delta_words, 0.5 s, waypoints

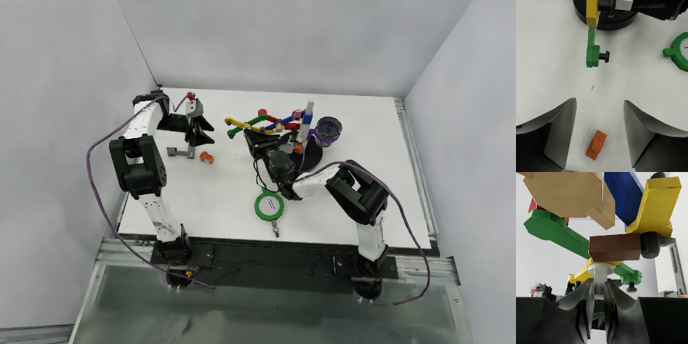R -31 737 543, -36 -4 93, -6 100 2, 12. L -164 752 552, 92 36 13, 15 -3 -99, 50. Camera 930, 0 88 47, 100 0 0

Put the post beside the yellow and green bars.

R left 3 down 5 near 3 tipnear 1 ccw 1 tipright 1 close 12 L left 42 down 14 away 15 tipnear 11 ccw 19 tipleft 14 open 1
